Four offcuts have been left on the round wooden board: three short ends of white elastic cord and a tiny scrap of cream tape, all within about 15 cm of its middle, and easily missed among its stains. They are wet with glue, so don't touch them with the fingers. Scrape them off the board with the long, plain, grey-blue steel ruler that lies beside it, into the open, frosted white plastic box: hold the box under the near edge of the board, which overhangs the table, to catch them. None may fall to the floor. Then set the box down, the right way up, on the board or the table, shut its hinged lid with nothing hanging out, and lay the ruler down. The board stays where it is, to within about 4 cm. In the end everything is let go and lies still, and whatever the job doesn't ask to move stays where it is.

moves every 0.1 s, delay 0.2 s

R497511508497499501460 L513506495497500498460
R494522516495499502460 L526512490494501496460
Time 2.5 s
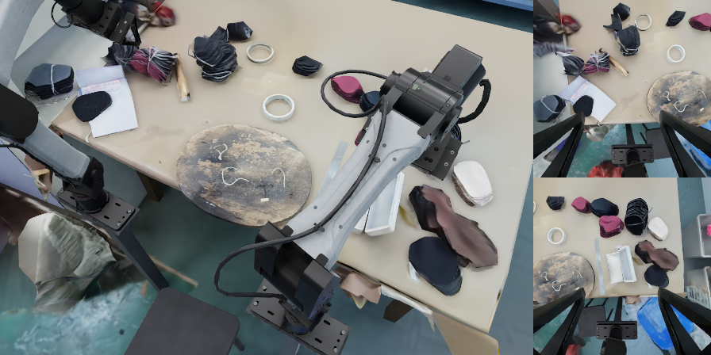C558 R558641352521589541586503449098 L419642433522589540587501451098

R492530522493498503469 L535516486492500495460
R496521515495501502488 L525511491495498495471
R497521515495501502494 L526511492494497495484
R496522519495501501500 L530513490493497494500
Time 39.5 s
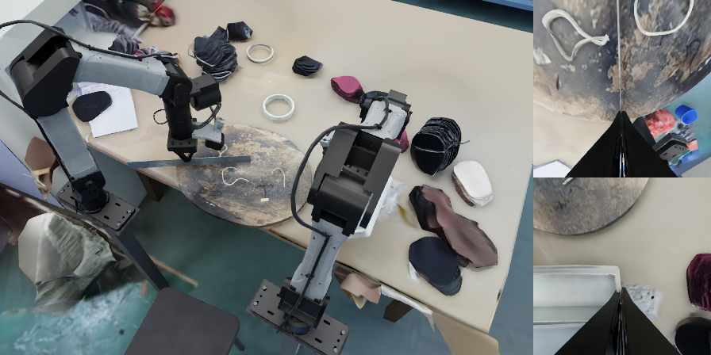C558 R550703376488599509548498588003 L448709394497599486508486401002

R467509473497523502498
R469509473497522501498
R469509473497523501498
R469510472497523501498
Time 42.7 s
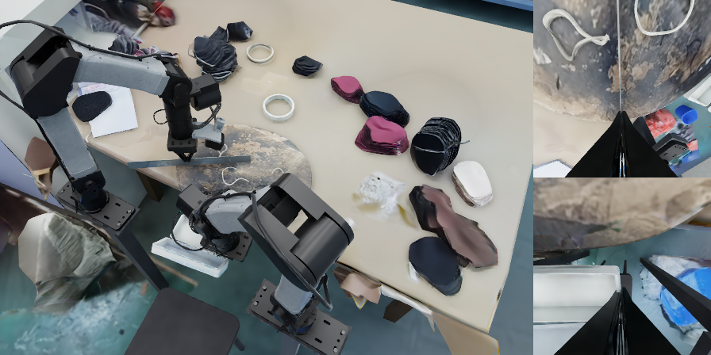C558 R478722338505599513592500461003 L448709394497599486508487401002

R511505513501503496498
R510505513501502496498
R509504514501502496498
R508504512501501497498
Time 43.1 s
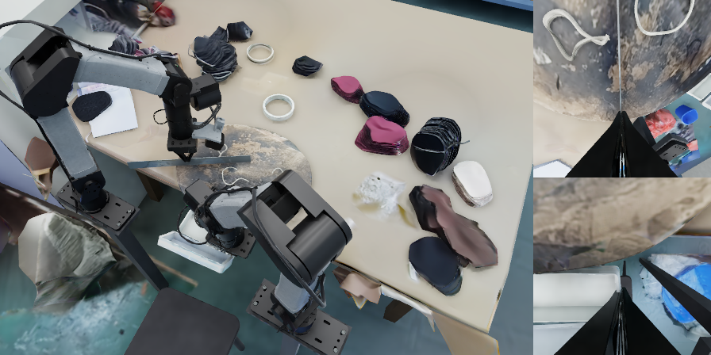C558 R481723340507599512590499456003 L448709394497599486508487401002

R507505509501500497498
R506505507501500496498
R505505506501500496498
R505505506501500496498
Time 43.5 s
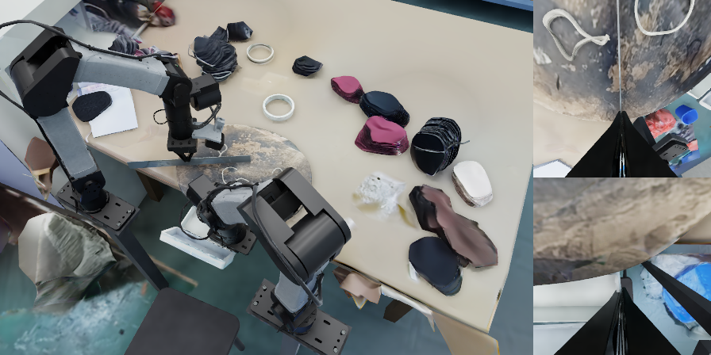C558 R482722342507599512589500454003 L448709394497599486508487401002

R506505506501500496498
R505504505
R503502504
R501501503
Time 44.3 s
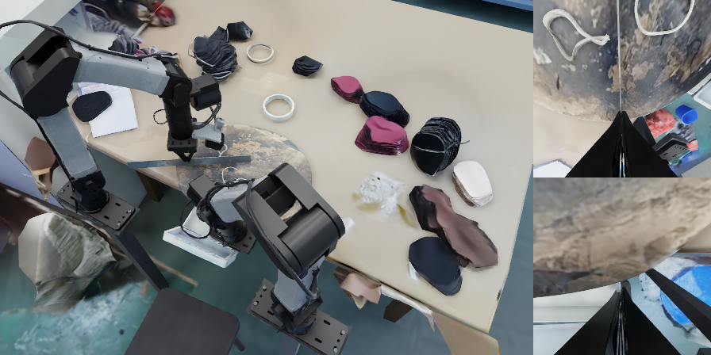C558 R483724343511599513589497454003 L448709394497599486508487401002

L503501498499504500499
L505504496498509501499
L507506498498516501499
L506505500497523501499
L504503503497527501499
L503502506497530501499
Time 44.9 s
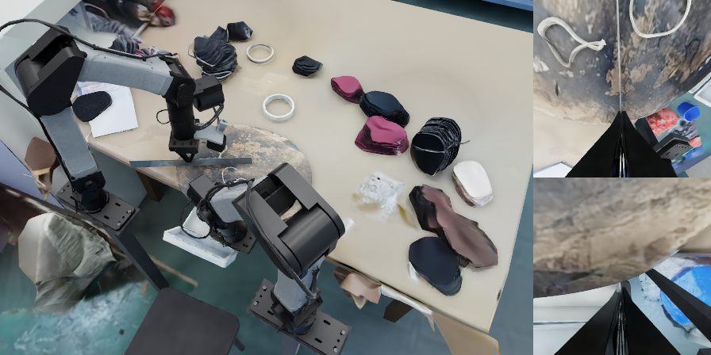C558 R483724343511599513589497454003 L449710394495599485501486401002

L502502505497531500499
L502501504498532500499
L498501498498530501499
L496502492497527501499
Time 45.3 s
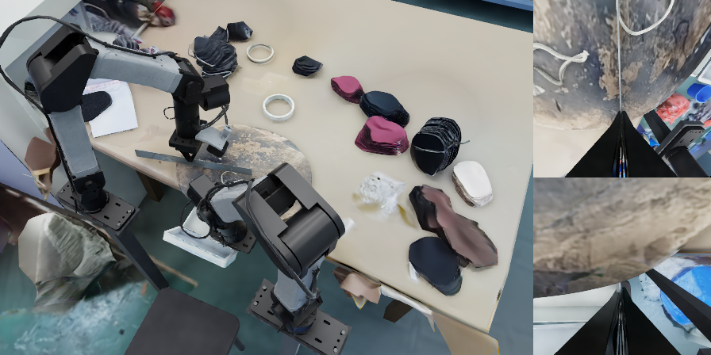C558 R483724343511599513589497454003 L450710395490598483477481405002

L491502484496520502499
L487504478496515503499
L482506472495510504499
L478505467494508505499
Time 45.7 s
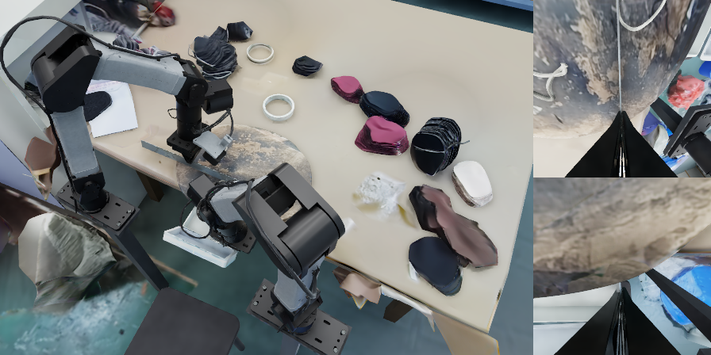C558 R483724343511599513589497454003 L450710393486598484457480412002

L477505466493505505499
L476506465493503505499
L477505466492501505499
L477506466492500505499
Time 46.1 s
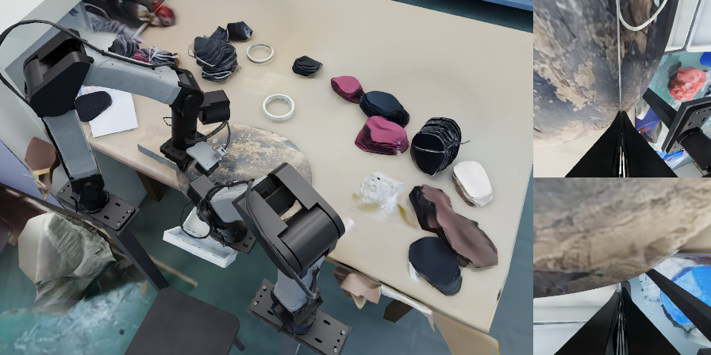C558 R483724343511599513589497454003 L445710386482597485449478417002

L478506467492499505499
L478507466492498505499
L479497474491497501499
L478489481489496497499
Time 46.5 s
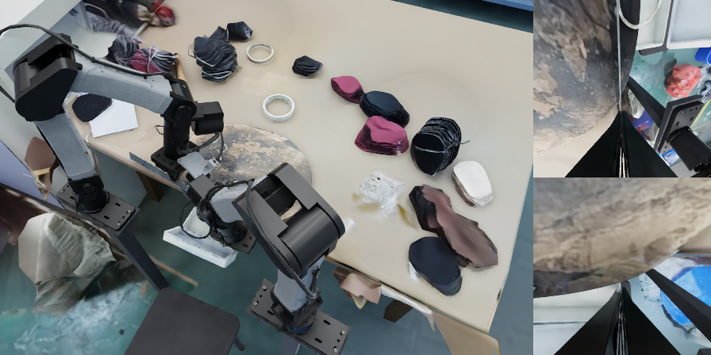C558 R483724343511599513589497454003 L441710380480596483448475418002

L482475494488494489499
L486468503487494482499
L492478501489497486499
L497492494492502491499
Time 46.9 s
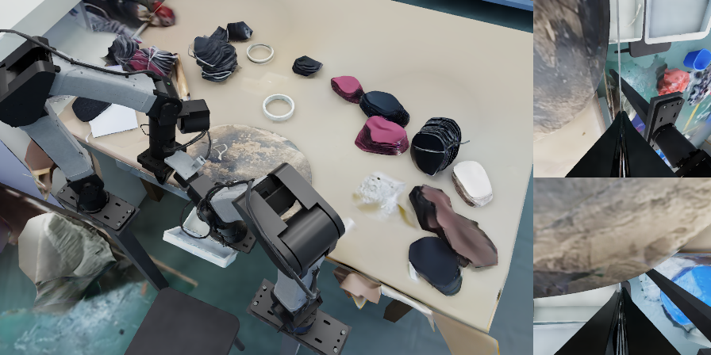C558 R483724343511599513589497454003 L434705376484595475453470417002

L500501490493504495499
L499503490494502497499
L500500500500500500499
L500500500
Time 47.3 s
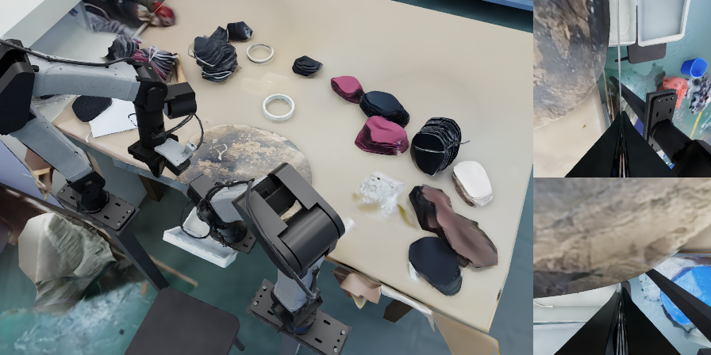C558 R483724343511599513589497454003 L433702377492595470452470418002

hold
hold
hold
hold
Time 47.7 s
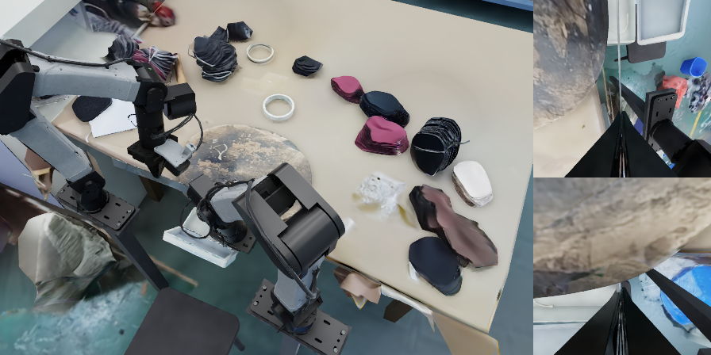C558 R483724343511599513589497454003 L433702377491595470452470418002

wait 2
R498500500 L503499513501493501499
R496500501500502500498 L504499527504486503499
R493500501500503500498 L506498539506481504499
R492499501500504501498 L507498543508478505499
R492499500500504500498 L506499544508478506499
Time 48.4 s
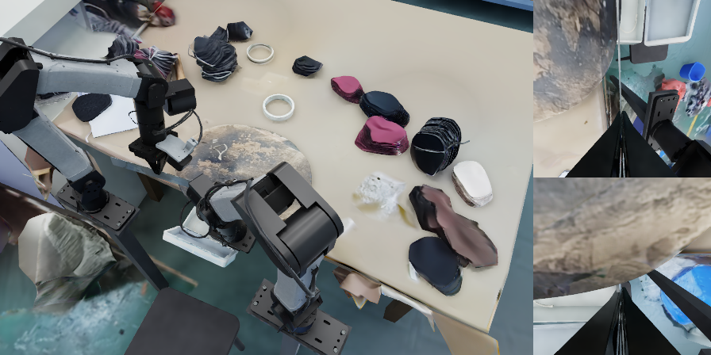C558 R482724344511599513589497454003 L433702381493595471460470414002

R492500499500504500498 L505499544508477506499
R494500497 L505499545508477507499
R498500496 L504499544508477507499
R499500496 L502500532506483505499
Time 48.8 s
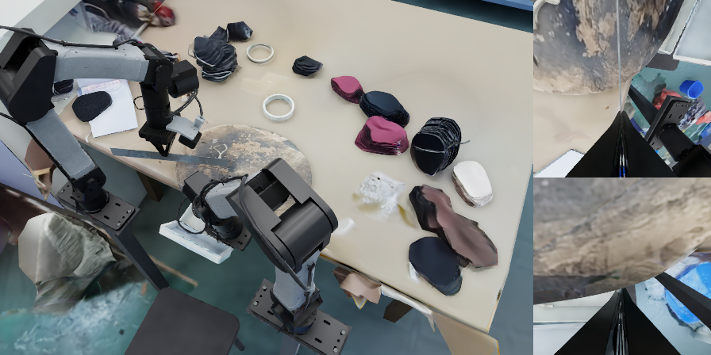C558 R480724345510599513587498450003 L436701393494597476479475405002

R499500496 L501501528506484505499
R499500496 L501502526506485505499
R499500496 L502503527506485505499
R500500498 L500502520504489504499
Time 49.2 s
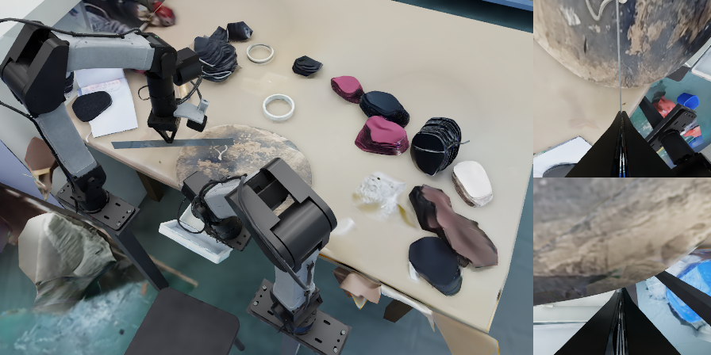C558 R480724345510599513586498449003 L438701405494598482501482402002

L499506514503493503499
L499509510502496502499
L499510508501497502499
L497511505500498502499
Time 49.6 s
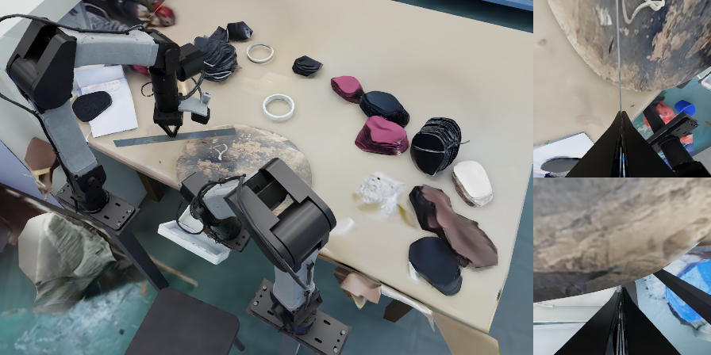C558 R479724345510599513586498449003 L438702409493599485511486402002

L496512504499498502499
L494513502499498503499
L493515500498498503499
L492513499498499503499
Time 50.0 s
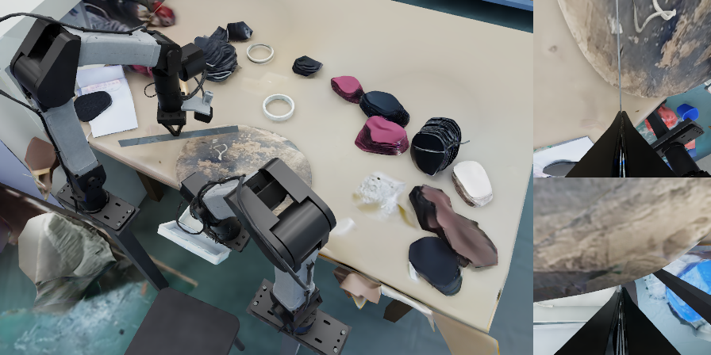C558 R479724345510599513586498449003 L440704412495599488512488401002

L492510498498499503499
L493507498498499503499
L493507498498499503499
L493507499498499503499
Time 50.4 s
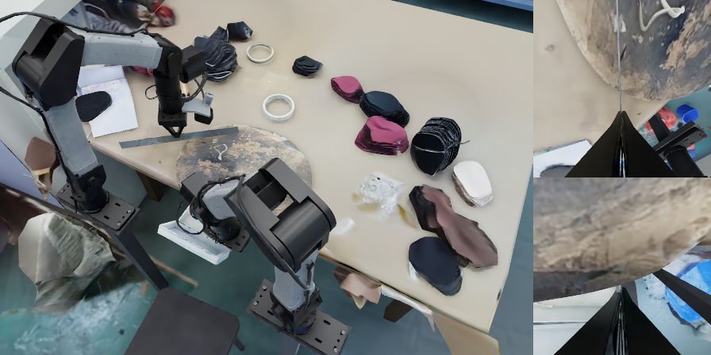C558 R479724345510599513586498449003 L440706412495599487513488402002

L493506499498499503499
L494505499498500503499
L496503499
L498502499
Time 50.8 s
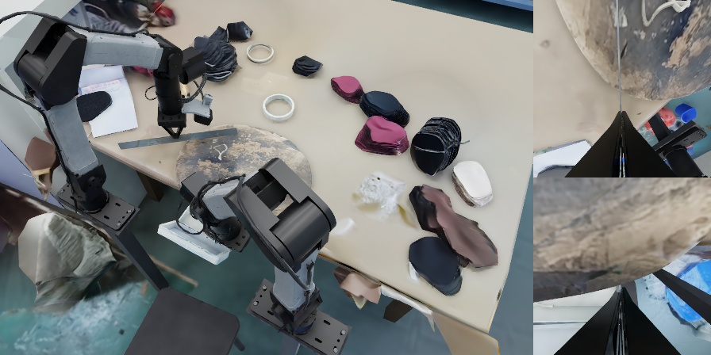C558 R479724345510599513586498449003 L439707412494599486514487402002

hold
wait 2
L500504496
L500509491499500502499
L502509482498501502499
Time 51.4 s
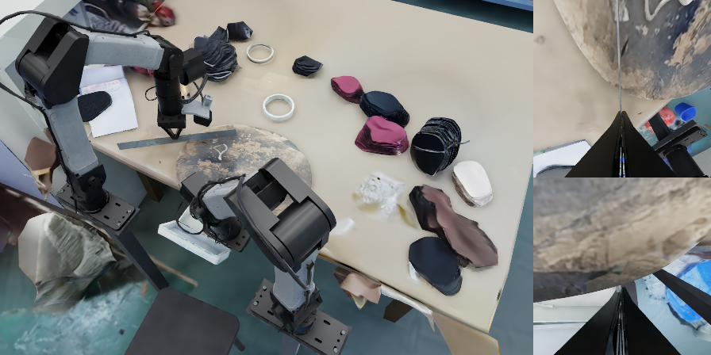C558 R479724345511599513586498449003 L438708412492599486514487402002

L505506475498500501499
L507504467497501500499
L508503459494502500499
L508505455492502499499
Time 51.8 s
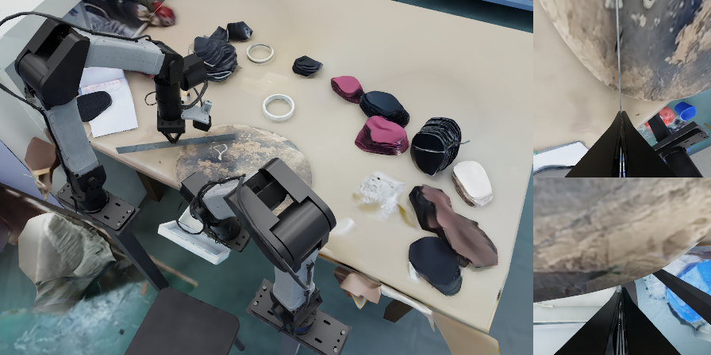C558 R479724345511599513586498449003 L438710409490599487514489402002

L508503452490501499499
L509505447489505498499
L509504440488507499499
L507504452487513499499
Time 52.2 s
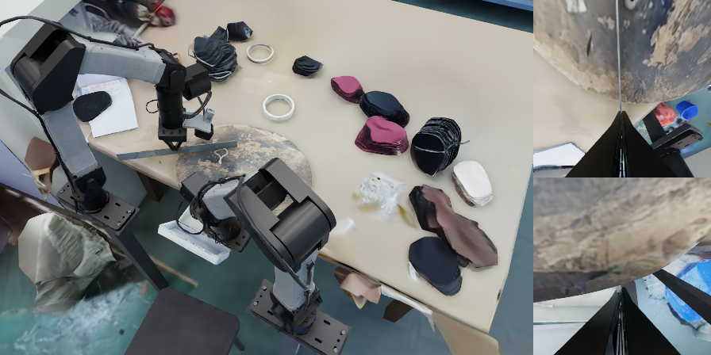C558 R479724345511599513586498449003 L439710402488599488511489401002

L504506459487517500499
L501506462487522500499
L499503463486526501499
L497502463486529502499
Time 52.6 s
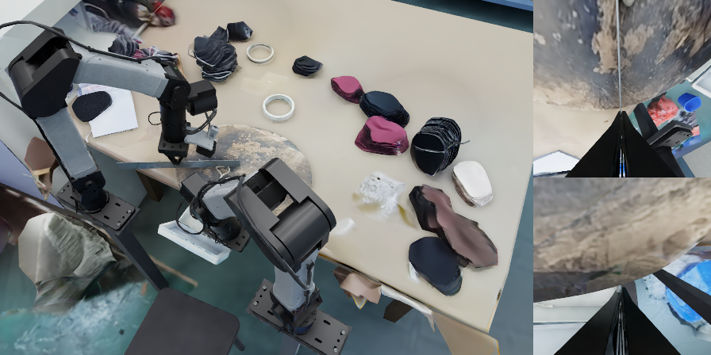C558 R479724345511599513586498449003 L441710392486598486499486401002

L495502464487530502499
L492502467489530502499
L490500469490529503499
L488500469491524503499
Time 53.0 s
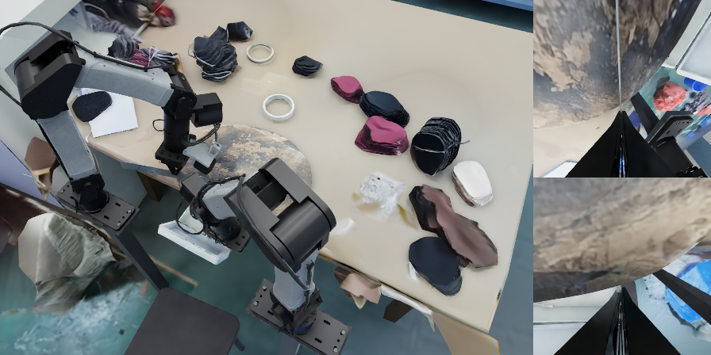C558 R479724345511599513586498449003 L441710384480596482474478406002

L487500470492518503499
L485492479492510498499
L483483486491505494499
L487470498490500486499
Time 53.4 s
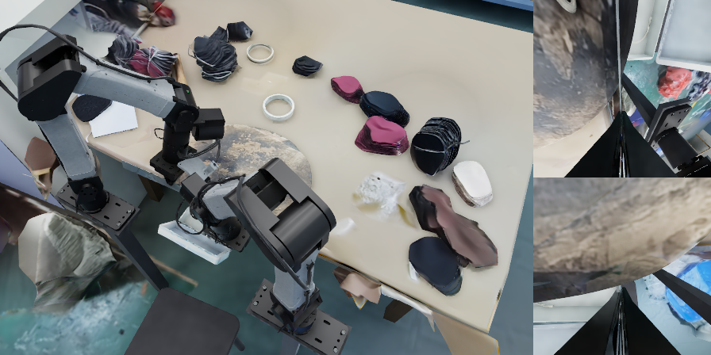C558 R479724345511599513586498449003 L439710377474595482457472414002

L492463506488497480499
L497473503490499483499
L503487496493503488499
L505496491495504492499
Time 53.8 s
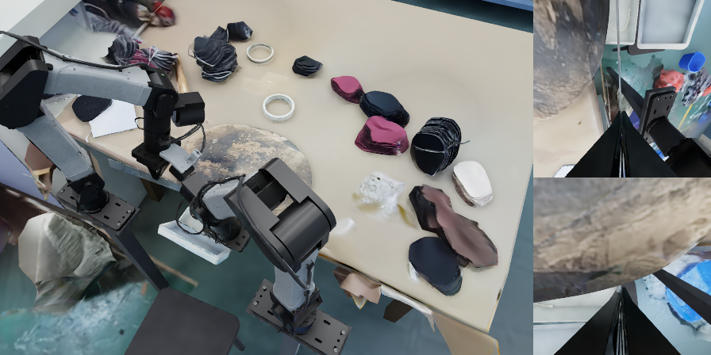C558 R479724345511599513586498449003 L432702377482595473457468416002

L504499492496503495499
L500500500500500500499
L500500500
hold
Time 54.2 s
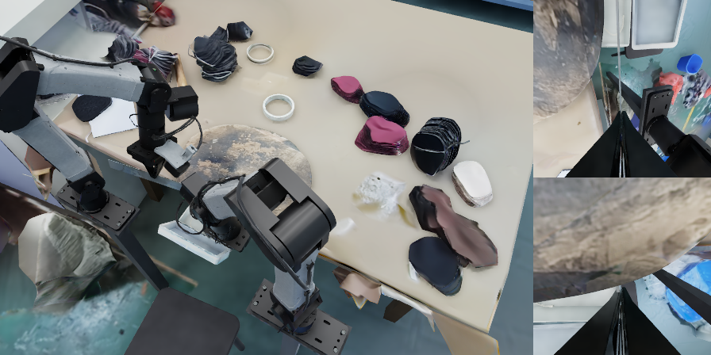C558 R479724345511599513586498449003 L431701377485594470454467418002

hold
hold
hold
hold
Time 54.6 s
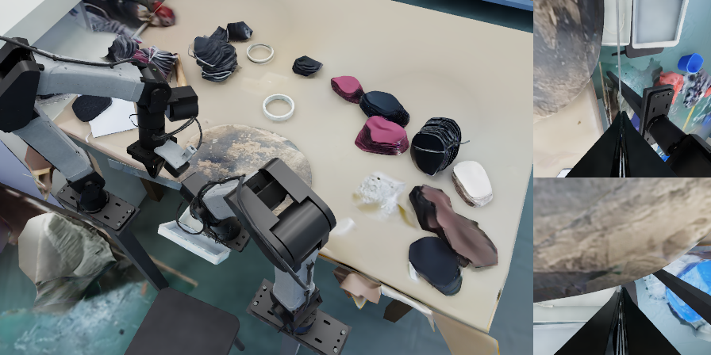C558 R479724345511599513586498449003 L431702377485594471454467418002

hold
hold
hold
hold
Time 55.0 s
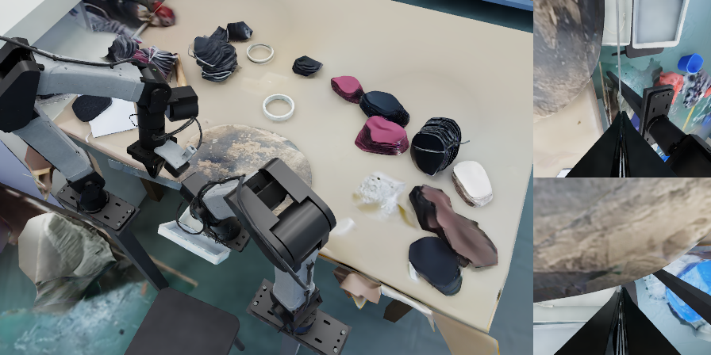C558 R479724345511599513586498449003 L431702377485594471454467417002

hold
hold
hold
hold
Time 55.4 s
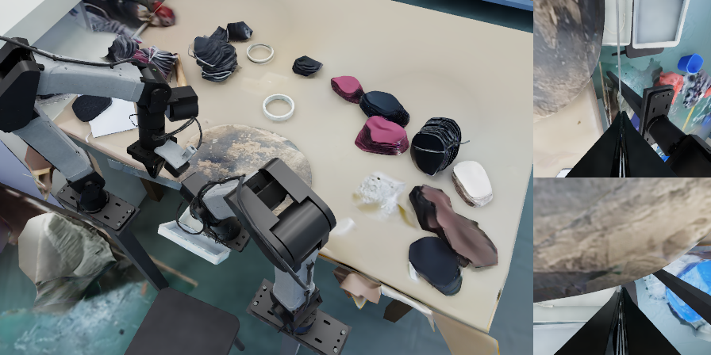C558 R479724345511599513586498449003 L431702377485594471454467417002

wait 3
L510500511504503501499
L519500524508505501499
L525500533512506502499
L529501535514506503499
L528502532514506504499
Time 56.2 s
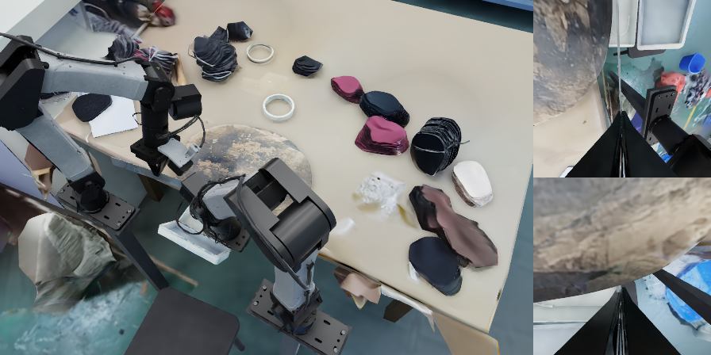C558 R479724345511599513586498449003 L433702379485595472454468417002

L526503528513505504499
L522502525512503504499
L515501519509502503499
L513503516508502503499
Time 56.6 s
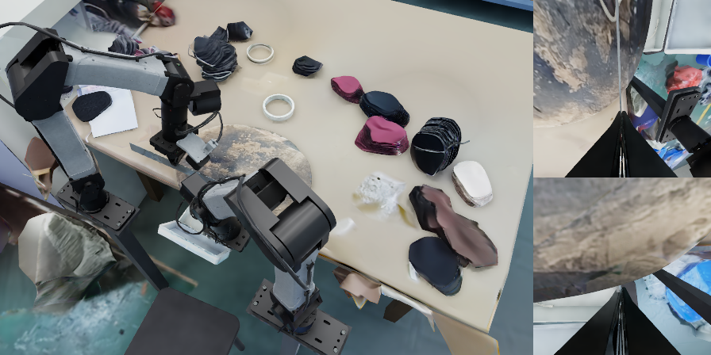C558 R479724345511599513586498449003 L443703387482597484449478417002

L512505514507502502499
L512506513507501502499
L511506513506501502499
L511505512506501502499
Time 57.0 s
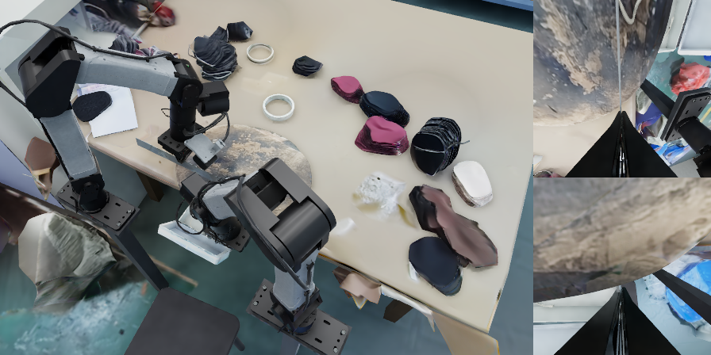C558 R479724345511599513586498449003 L445704390481597489449480416002

L511505512506501502499
L511504512506501502499
L511504511506501502499
L509502510505501502499
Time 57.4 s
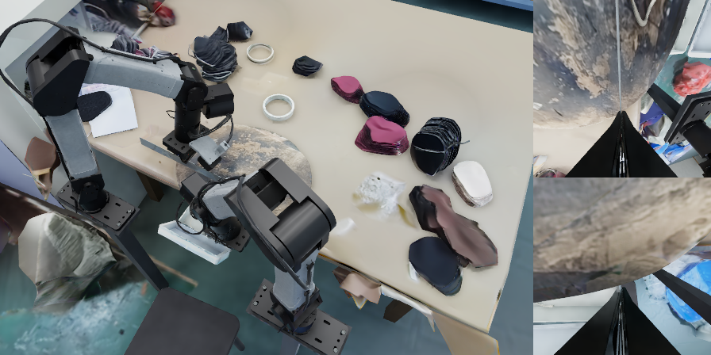C558 R479724345511599513586498449003 L448706391480598492449482416002

L506501509504501501499
L506500509504501501499
L505500508504501501499
L505500508504501501499
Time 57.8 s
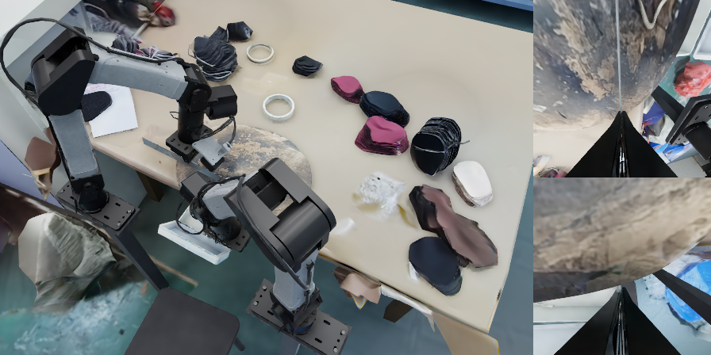C558 R479724345511599513586498449003 L449707392479598493449483416002

L505500508503501501499
L504500506503501501499
L502500504
L501500502
hold
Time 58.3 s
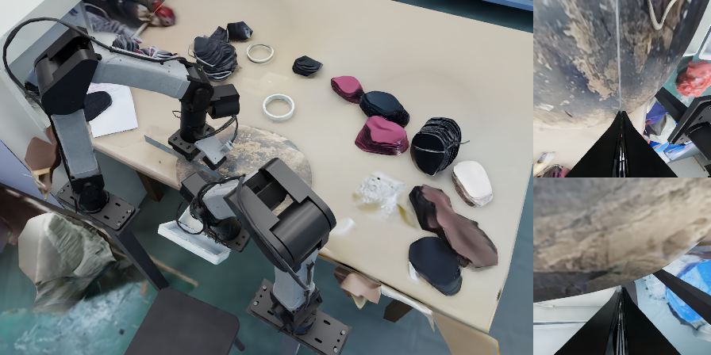C558 R479724345511599513586498449003 L450707393479598495449485416002

hold
hold
hold
L500503499
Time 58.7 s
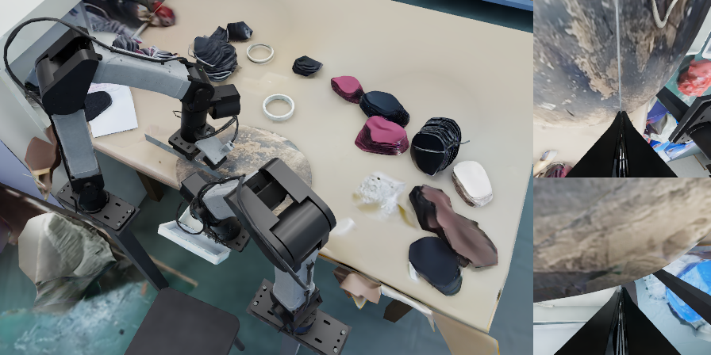C558 R479724345511599513586498449003 L450707394479598496448485416002

L499507498500500502499
L496510495
L493512494499500503499
L489510490498500504499
L483511486497500506499
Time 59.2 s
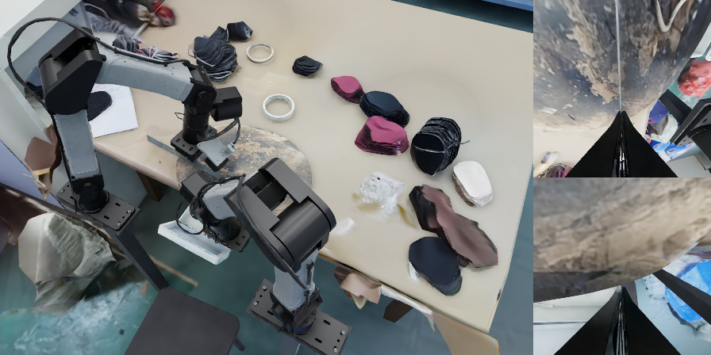C558 R479724345511599513586498449003 L451709394479598497448486416002

L482511483496500506499
L480510481495500505499
L477510476494500506499
L475509472492500507499
